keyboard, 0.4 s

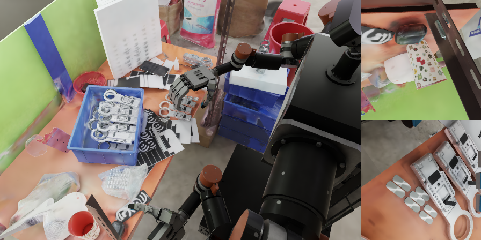R 66 1002 835, -4 99 -15, 99 3 -10, 88, tips -101 -50 144, -131 -157 145, -102 -172 142, -74 -188 139. L -167 891 237, -84 33 42, -33 30 -90, 144, tips -105 35 147, -157 204 127, -127 222 126, -95 234 127. Camera 1039, 0 80 59, 100 0 0

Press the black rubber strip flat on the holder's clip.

R> a3 f4 s1 z3
